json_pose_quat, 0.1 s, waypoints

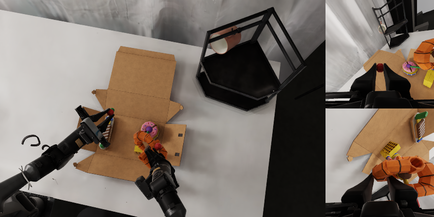R 250 -133 139, 42 9 -90, 57 75 34, 36. L 359 75 223, 83 -50 -27, -56 -68 -48, 21. Camera 122 -165 1272, 27 6 -96, 21 -98 0
{"right": {"position": [0.250, -0.133, 0.139], "rotation": [0.187, 0.334, 0.916, 0.118], "gripper": 0.036}, "left": {"position": [0.359, 0.075, 0.223], "rotation": [0.007, 0.688, -0.402, 0.605], "gripper": 0.021}}

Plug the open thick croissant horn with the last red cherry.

{"right": {"position": [0.250, -0.133, 0.138], "rotation": [0.189, 0.334, 0.916, 0.120], "gripper": 0.000}, "left": {"position": [0.326, 0.035, 0.240], "rotation": [0.011, 0.614, -0.452, 0.647], "gripper": 0.000}}
